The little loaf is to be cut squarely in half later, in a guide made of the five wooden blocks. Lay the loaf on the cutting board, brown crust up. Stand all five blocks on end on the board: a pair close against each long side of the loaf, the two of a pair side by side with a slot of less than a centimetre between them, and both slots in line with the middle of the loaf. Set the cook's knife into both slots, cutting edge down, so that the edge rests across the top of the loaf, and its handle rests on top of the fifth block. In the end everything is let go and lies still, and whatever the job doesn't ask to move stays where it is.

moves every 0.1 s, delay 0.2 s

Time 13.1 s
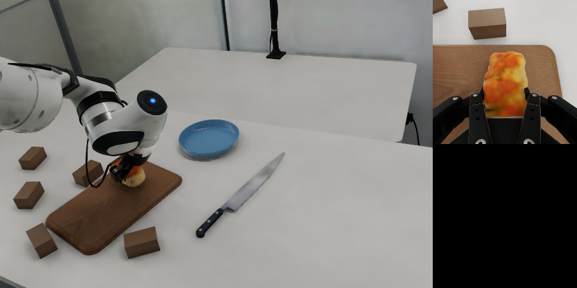C535 R407679475456582536563499578051e384565362

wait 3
R499503499
R499506498500502501500
R499506498
R500507498
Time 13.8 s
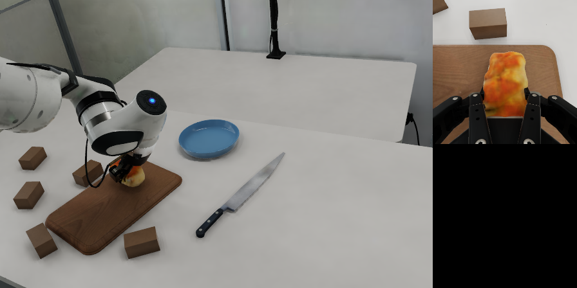C535 R407679475456582536563500578051e384565362

R501508499501502499500
R502508500
R501508501
R501506501
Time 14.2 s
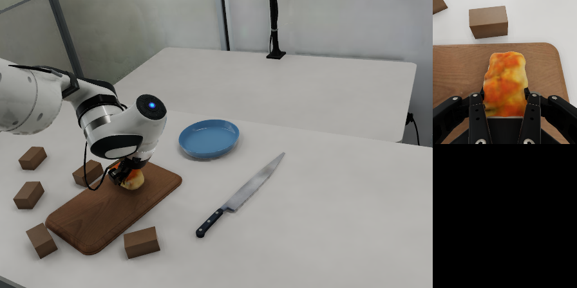C535 R406681474456582537565500576051e384565362

R501505502
R501504503
R501504503
R501503503
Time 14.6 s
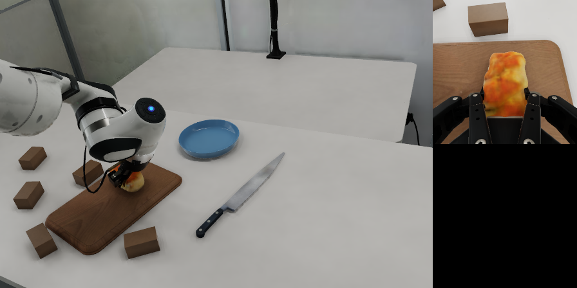C535 R406682473457582537565500576051e384565362

R501503503
R502503503
R502503503
R501503503
R501503503
R500503502
R500502502
R500502502
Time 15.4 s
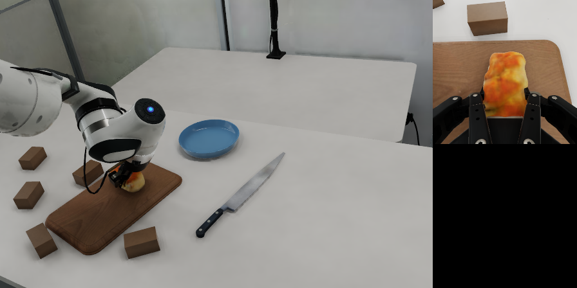C535 R406683474457582538565499576051e384565362

R500501502
R500500502
R500499502
R500499502
